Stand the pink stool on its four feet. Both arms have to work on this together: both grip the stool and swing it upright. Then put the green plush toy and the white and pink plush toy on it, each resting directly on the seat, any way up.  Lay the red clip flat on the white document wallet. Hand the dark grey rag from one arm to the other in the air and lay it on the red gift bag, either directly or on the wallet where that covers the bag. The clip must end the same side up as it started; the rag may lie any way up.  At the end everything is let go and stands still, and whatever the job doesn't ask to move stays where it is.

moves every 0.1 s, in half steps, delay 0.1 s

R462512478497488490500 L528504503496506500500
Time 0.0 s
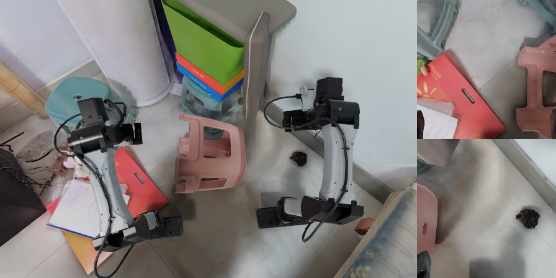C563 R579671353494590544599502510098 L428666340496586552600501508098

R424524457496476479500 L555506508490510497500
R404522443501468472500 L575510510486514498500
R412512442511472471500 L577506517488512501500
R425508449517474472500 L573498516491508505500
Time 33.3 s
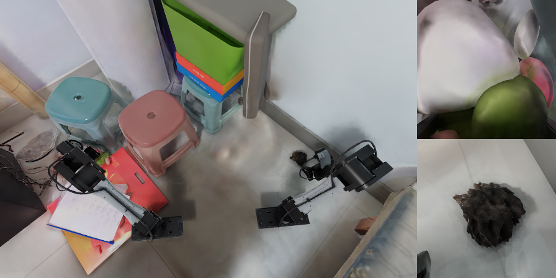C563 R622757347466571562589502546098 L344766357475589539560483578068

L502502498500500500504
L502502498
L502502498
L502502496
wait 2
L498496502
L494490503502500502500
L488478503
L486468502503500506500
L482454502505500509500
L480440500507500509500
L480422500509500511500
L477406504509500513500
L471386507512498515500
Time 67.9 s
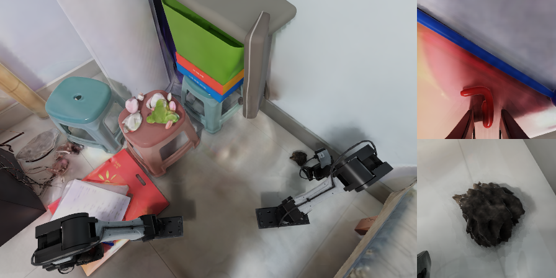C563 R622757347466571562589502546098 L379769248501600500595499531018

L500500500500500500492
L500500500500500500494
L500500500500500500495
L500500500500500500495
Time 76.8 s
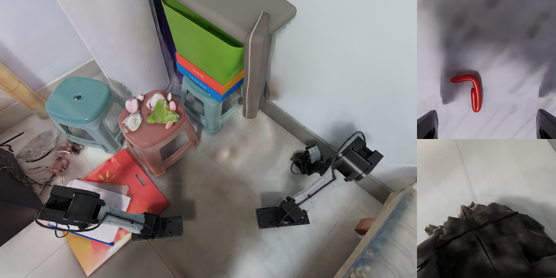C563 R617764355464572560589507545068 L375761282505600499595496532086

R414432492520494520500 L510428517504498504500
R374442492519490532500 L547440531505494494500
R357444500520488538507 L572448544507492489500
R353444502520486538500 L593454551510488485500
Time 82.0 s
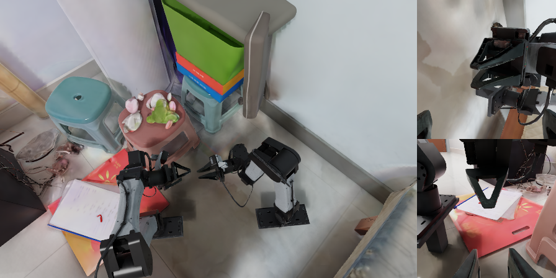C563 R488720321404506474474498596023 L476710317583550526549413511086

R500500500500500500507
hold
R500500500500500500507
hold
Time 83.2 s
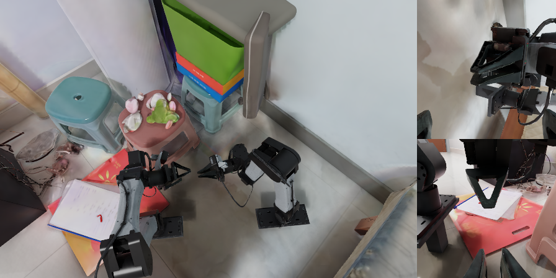C563 R488720321404506474474498596013 L476710317583550526549413511086

R500500500500500500507
hold
R500500500500500500507
hold
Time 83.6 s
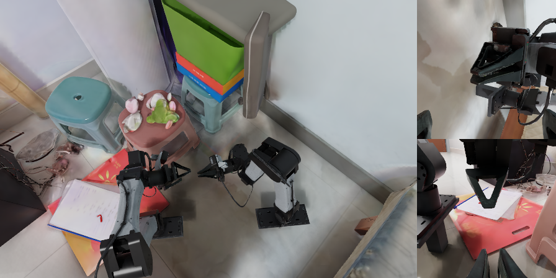C563 R488720321404506474474498596009 L476710317583550526549413511086

R500500500500500500507
hold
R500500500500500500507
hold
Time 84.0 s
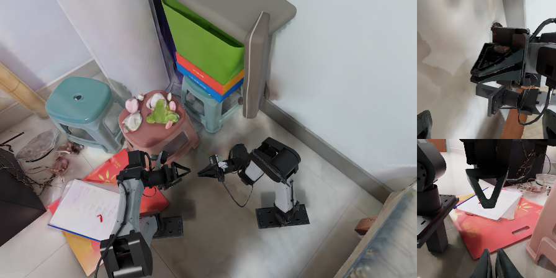C563 R488720321404506474474498596006 L476710317583550526549413511086

R500500500500500500507
hold
R500500500500500500507
hold
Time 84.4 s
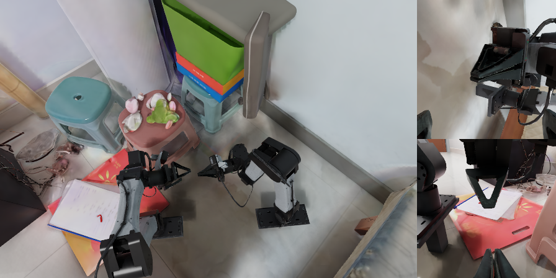C563 R488720321404506474474498596003 L476710317583550526549413511086

R500500500500500500507
hold
R500500500500500500507
hold
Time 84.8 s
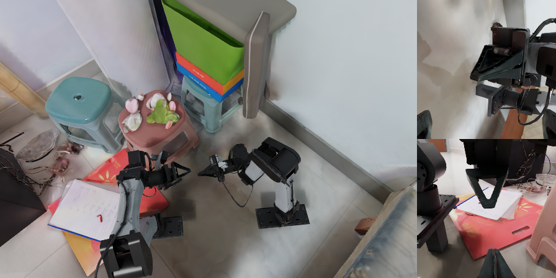C563 R488720321404506474474498596000 L476710317583550526549413511086

R540516517497508490540
R581534533494516481540
R614534543498524482540
R621522538507524489540
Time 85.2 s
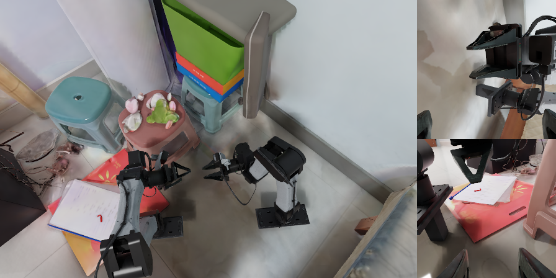C563 R498727327403517484485512598051 L476710317583550526549413511086

R619520531507524491540
R618520527507526491528
R612514525509528493513
R608512520511530493500
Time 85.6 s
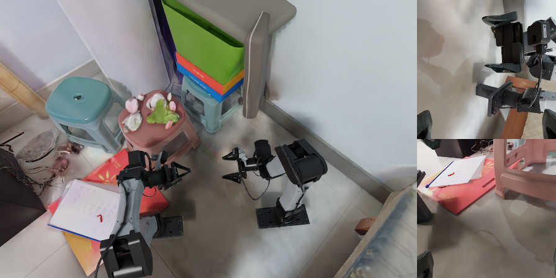C563 R519733335404527503509521597098 L476710317583550526549413511086

R603512515511530493500
R599514513511532491500
R597512511511532489500
R598514509508532485500
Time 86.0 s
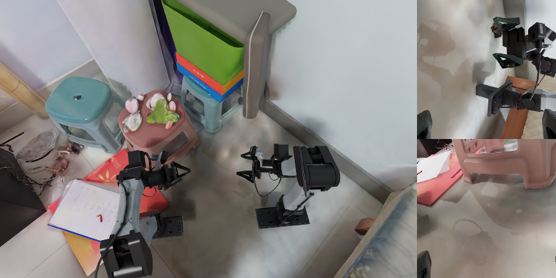C563 R537737339408533523532526591098 L476710317583550526549413511086

R601516511508532481500
R607514518511532475500
R618510527515530470500
R626510528514528463500
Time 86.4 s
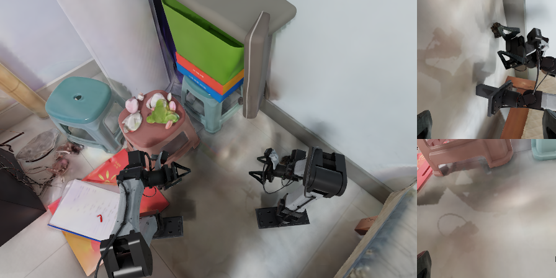C563 R555741339419543540555531578098 L476710317583550526549413511086

R635510521513522459500
R637512513507518456500
R642514506505510454500
R641518498501506456500
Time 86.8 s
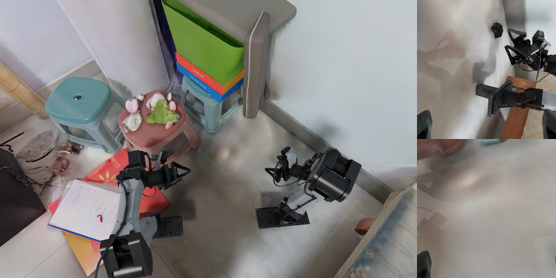C563 R578743342435556551572522566098 L476710317583550526549413511086

R638520491499500456500
R634522487497496457500
R618524487496494461500
R602526487496492465500
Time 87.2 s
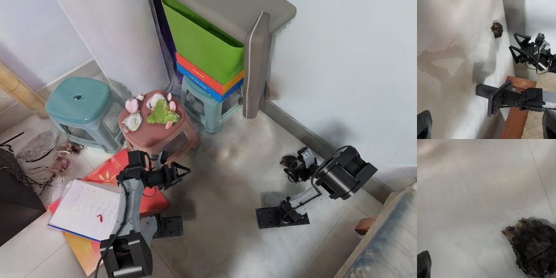C563 R600746341450569552578509562098 L476710317583550526549413511086

R561528495495492475500
R532530502496492483500
R513526506497494492500
R509520509499494494500
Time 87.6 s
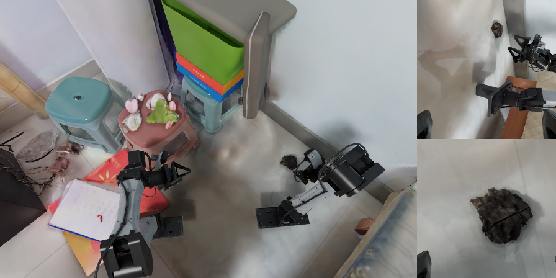C563 R608751340456576549577504563098 L476710317583550526549413511086

R507512509500496496500
R503506510
R501502508
R499500508
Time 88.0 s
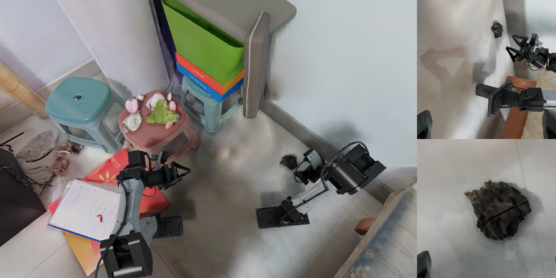C563 R609753341457577548577503564098 L476710317583550526549413511086

R499498506
R499498506
R499498506
R499498506
R500498504
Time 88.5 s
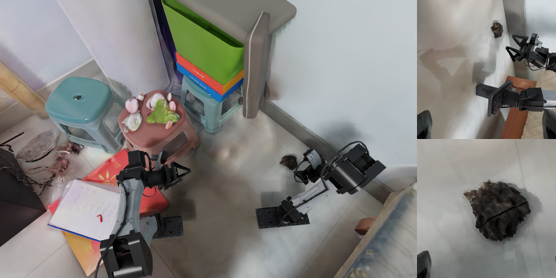C563 R609753341457577548577503564098 L476710317583550526549413511086

hold
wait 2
R500514516500486498500
R501528530500472496500
R498544538498464496500
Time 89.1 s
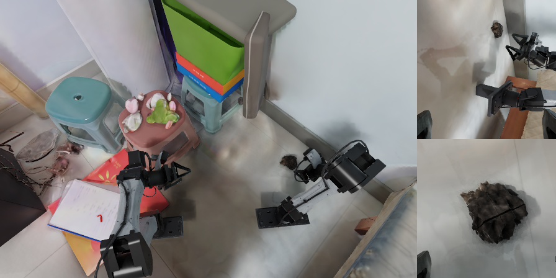C563 R610755345455577546573502569098 L476710317583550526549413511086

R492552533497464494500
R485552525497474494500
R482546516496484496500
R483538510496492496500
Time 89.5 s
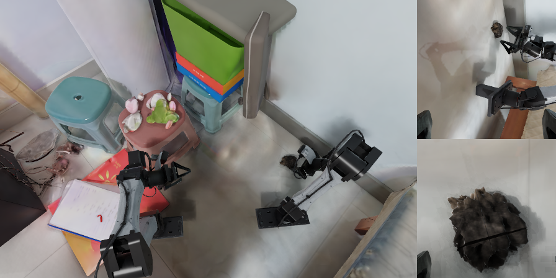C563 R607763350449577538561502579098 L476710317583550526549413511086

R491524505
R490522501
R490522499
R486524496494502503500
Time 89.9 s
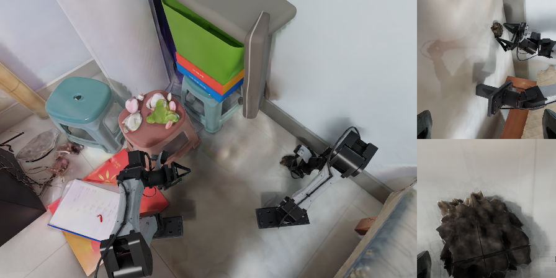C563 R606766353450578538559498581098 L476710317583550526549413511086

R483522494492504503500
R485520494494504503500
R485520494494504503500
R481522490491504505500
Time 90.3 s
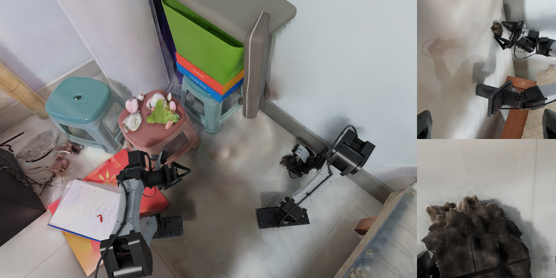C563 R605769355450578538558498581098 L476710317583550526549413511086

R481518488491504505500
R483512486492504503500
R488508485494504503500
R488508483492504503500
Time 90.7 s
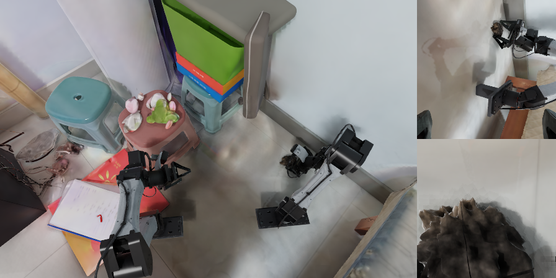C563 R605770355450578538558498581098 L476710317583550526549413511086

R486508480491504505500
R486508480491504505500
R490506485494502503500
R495506489
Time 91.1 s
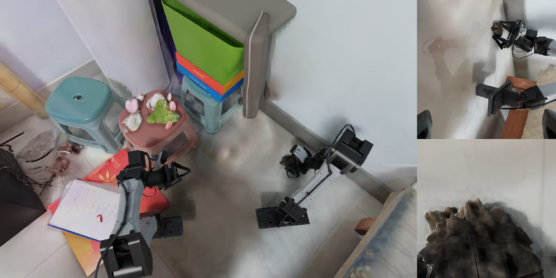C563 R603771354450578536559501580098 L476710317583550526549413511086

R499504494
R498502496
R498502496
R498502496
R498502496
R498502496
R498502496
hold
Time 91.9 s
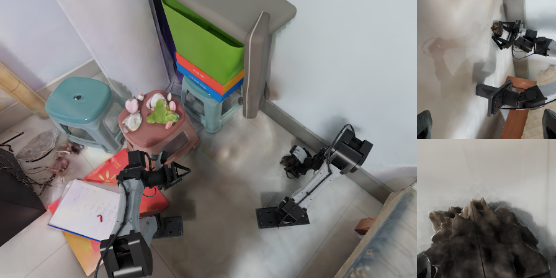C563 R603771354450578537559501580098 L476710317583550526549413511086

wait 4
R500502498498500500495
R500504498498500500495
R500504498498500500494
R500504498498500500494
R500504498498500500494
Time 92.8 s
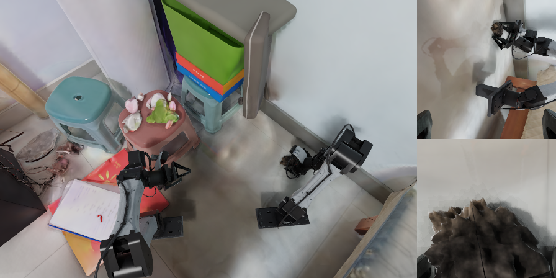C563 R603771354450578537559501580089 L476710317583550526549413511086

R500504498498500500494
R500502498500500500494
R500502498500500500494
R500502498500500500494
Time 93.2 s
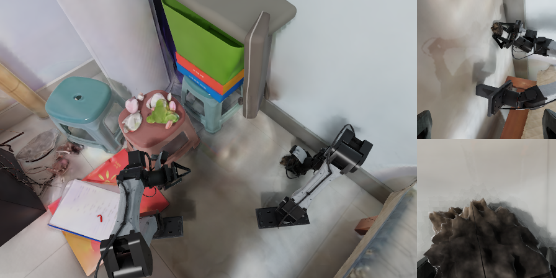C563 R603771354450578537559501580081 L476710317583550526549413511086

R500502500498500500494
R498502498498500500494
R500502498498500500494
R500502498498500500494
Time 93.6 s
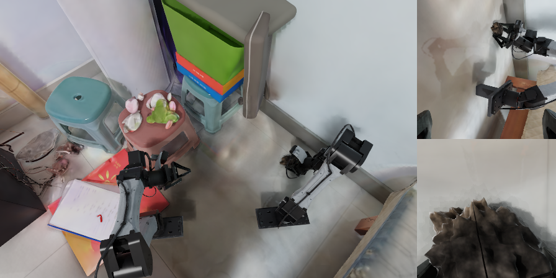C563 R603771354449578537560501580072 L476710317583550526549413511086

R500502498498500500494
R502502498498500500494
R502502498498500500494
R502502498500500500494
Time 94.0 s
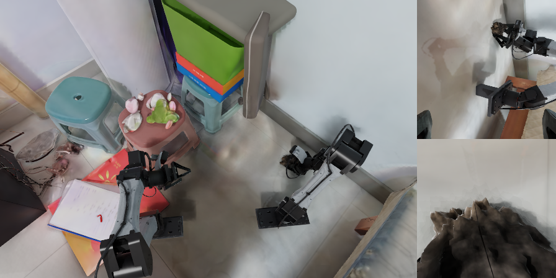C563 R603771354449578537560501580067 L476710317583550526549413511086

R502502498500500500495
R500502500498500500495
R500496498498500500507
R502490498
R504480496
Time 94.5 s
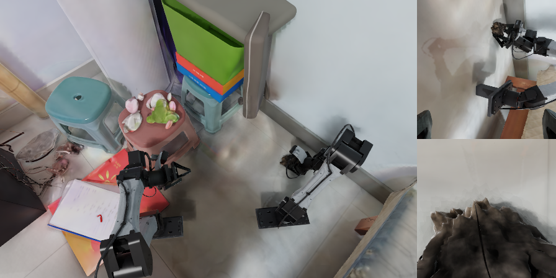C563 R602771353449578536560502580067 L476710317583550526549413511086

R510470499
R516458502505500494500
R521448510509500493500
R526450519513500491500
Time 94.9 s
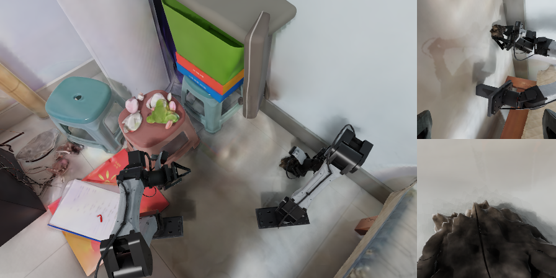C563 R601770349447579529559510580067 L476710317583550526549413511086

R525452529519500492500
R523456533521500492500
R522456535523500492500
R520456534523500492500
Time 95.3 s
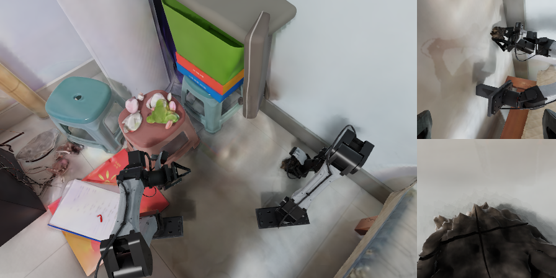C563 R601769348448581528559511580067 L476710317583550526549413511086

R520456534523500494500
R515464532521500496500
R508476523516498500500
R502486516510498501500
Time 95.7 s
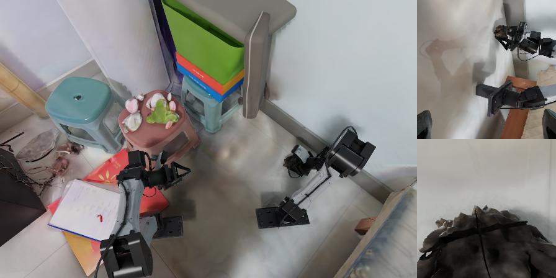C563 R603765351449580533559504580067 L476710317583550526549413511086

R503490512506500501500
R505494511
R505496509
R506498505
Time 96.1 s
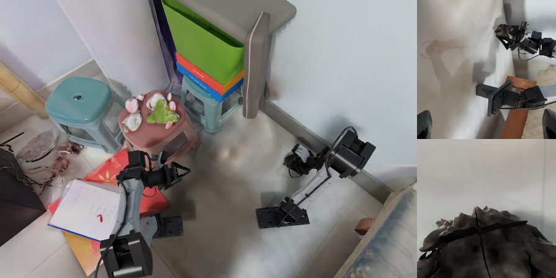C563 R603764352449578535559503581067 L476710317583550526549413511086

R506498505
R504500504
hold
hold
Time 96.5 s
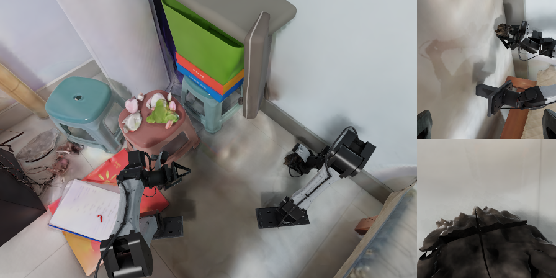C563 R604764352449578535559502581067 L476710317583550526549413511086

hold
R480492498500502504500
R458484497501504510500
R426472492502506518500
R393468486499506528500
R367462481500504536500
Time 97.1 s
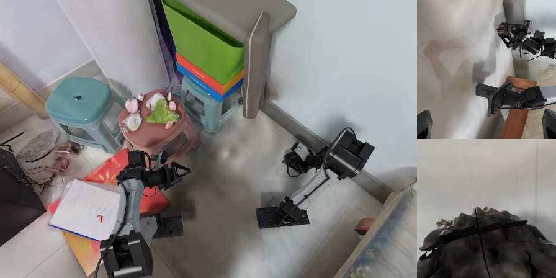C563 R597760353447575539560501580067 L476710317583550526549413511086

R357456480500504540500
R350454475499498542500
R348452473499494542500
R349456467497488542500
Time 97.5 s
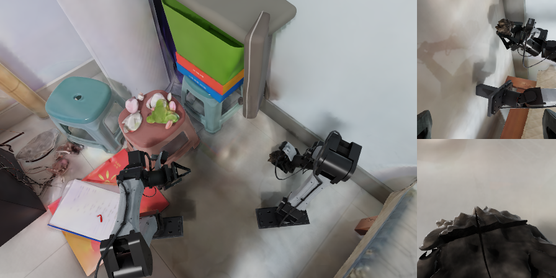C563 R576752352436565541557504582067 L476710317583550526549413511086

R347456461495484542500
R350460453492478539500
R353460445490472537500
R358462440490468535500
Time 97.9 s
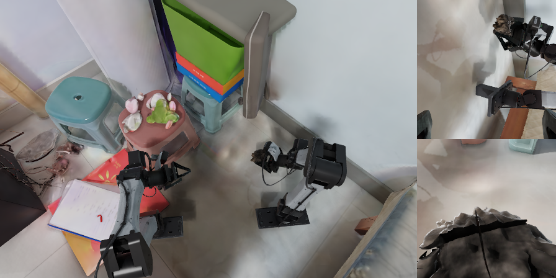C563 R552744349421552533542506590067 L476710317583550526549413511086

R362464434488464533500
R367466427487462529500
R373466426487460525500
R380466422488460521500
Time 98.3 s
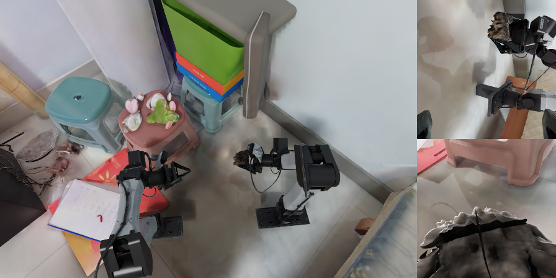C563 R529736343409539516518503598067 L476710317583550526549413511086

R384466421486460519500
R388468419486462517500
R390468421488462515500
R402472427487468511500
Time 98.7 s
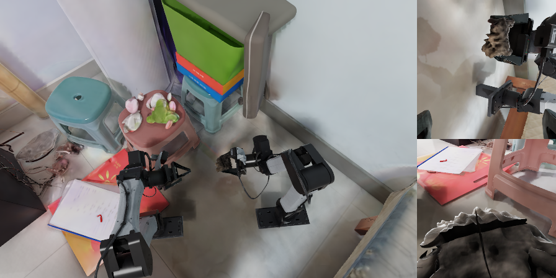C563 R509727333404528494493496600067 L476710317583550526549413511086

R410478438485474508500
R422484455485482504500
R433492466486488502500
R448500478488494499500
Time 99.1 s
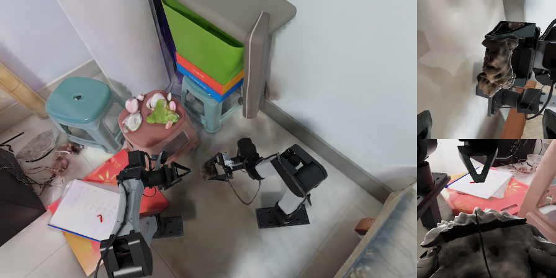C563 R495720323404519478476493597067 L476710317583550526549413511086

R457506485488498497500
R470512495491502495500
R478516500492504495500
R485520504492506495500
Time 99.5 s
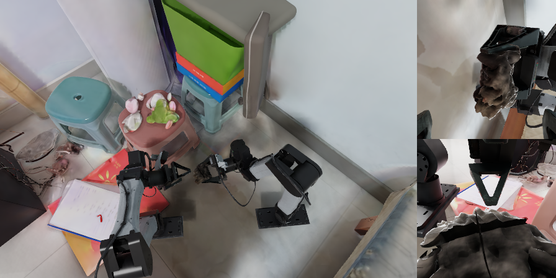C563 R490718320405517474472494596067 L476710317583550526549413511086

R489522505493506493500
R493522505493506493500
R493522505495504493500
R493522505495504493500
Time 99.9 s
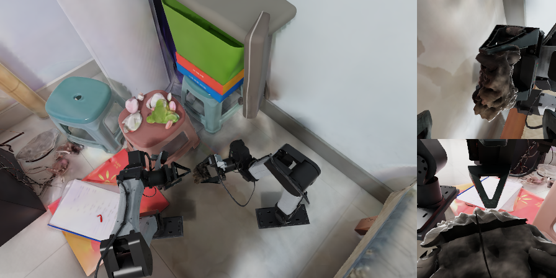C563 R489718320405516474473495596067 L476710317583550526549413511086

R493522505495504493500
R496518504497504494500
R498512502
R498506502
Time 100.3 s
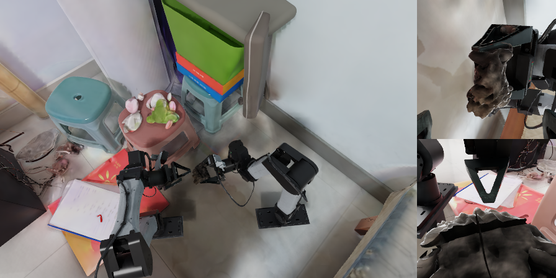C563 R488720321405518475474497597067 L476710317583550526549413511086

hold
hold
hold
hold
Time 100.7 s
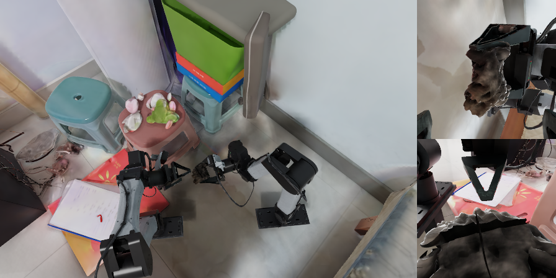C563 R488720321405519476475498597067 L476710317583550526549413511086

hold
L523514507
L547528511
L557536508492498499500
L550538504480492498500
L538538504478488500500
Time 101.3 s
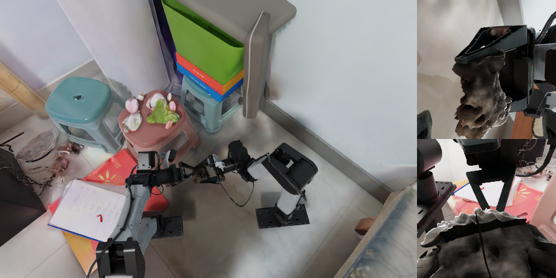C563 R488720321405519476475498597067 L484713320584548526549413501086

L522528502480488500500
L516524504484490500500
L515520508490492501500
L517522508492494501500
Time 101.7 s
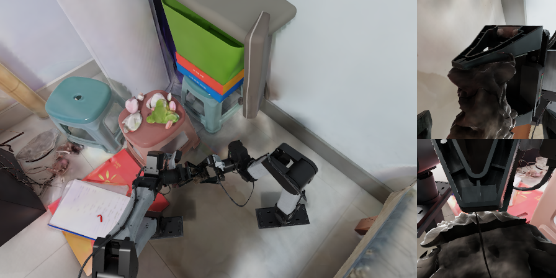C563 R488720321405519476475498597067 L489715321584548526548413506086

L515522506492496501500
L513522506492496503500
L511520505496496504500
L511520505496496504500
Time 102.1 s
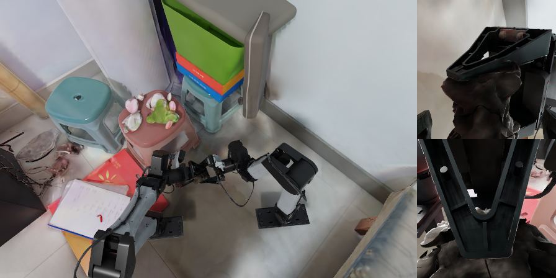C563 R488720321405519476475498597067 L491718321584549525548413509086

L509518505
L506516503
L502512502
L500510502
